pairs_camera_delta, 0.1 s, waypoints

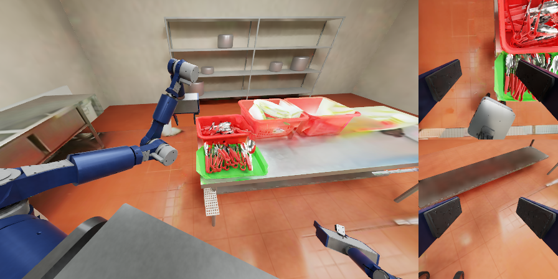R 574 432 660, 30 13 94, 92 22 -32, 86. L -125 -95 732, -1 52 86, 100 -6 5, 86. Base. Head 22 36. Camera 637, -1 -80 -59

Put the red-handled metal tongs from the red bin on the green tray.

R: position x=+0 y=+0 z=+0 rotation rx=-0.2 ry=+0.0 rz=-0.1 | L: position x=+0 y=+0 z=+0 rotation rx=+0.6 ry=+0.3 rz=+0.6 | base forward=+16 left=+1 turn_left=-1.6 | head pan=-0.3 tilt=-0.2
